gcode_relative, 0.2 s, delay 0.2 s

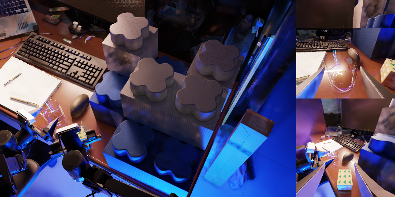R 437 252 158, 93 34 -13, 34 -94 1, 74. L 546 384 61, 80 -60 -3, -60 -80 2, 87. Camera 24 -10 994, 53 0 -85, -2 -100 -1

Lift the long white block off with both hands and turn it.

T1 G91 G1 X-9.3 Y-8.8 Z30.4 A0.8 B-0.8 C-0.5 S75.1
T2 G91 G1 X-22.2 Y14.9 Z6.6 A0.1 B-0.2 C-0.2 S87.8
